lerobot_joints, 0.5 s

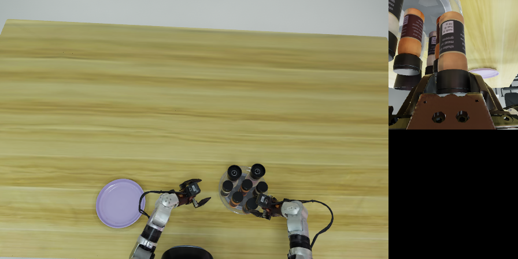R joints -14 -65 19 20 28 -1 72, 259 -219 149, 24 69 -68, -94 34 1, 40. L joints -17 5 -20 0 10 33 -45, 308 -45 134, 44 -77 -46, 87 50 0, 65. Camera 21 -2 1218, 44 0 -90, 5 -100 2
{"right_j1.pos": -13.6, "right_j2.pos": -65.1, "right_j3.pos": 19.2, "right_j4.pos": 19.7, "right_j5.pos": 28.1, "right_j6.pos": -0.6, "right_j7.pos": 72.2, "right_grip.pos": 50, "left_j1.pos": -17.1, "left_j2.pos": 5.4, "left_j3.pos": -19.5, "left_j4.pos": 0.3, "left_j5.pos": 10.5, "left_j6.pos": 32.8, "left_j7.pos": -44.6, "left_grip.pos": 82}

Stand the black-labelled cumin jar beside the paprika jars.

{"right_j1.pos": -19.4, "right_j2.pos": -58.2, "right_j3.pos": 22.3, "right_j4.pos": 30.8, "right_j5.pos": 23.4, "right_j6.pos": -2.5, "right_j7.pos": 70.2, "right_grip.pos": 0, "left_j1.pos": -17.1, "left_j2.pos": 5.4, "left_j3.pos": -19.5, "left_j4.pos": 0.3, "left_j5.pos": 10.5, "left_j6.pos": 32.8, "left_j7.pos": -44.6, "left_grip.pos": 83}
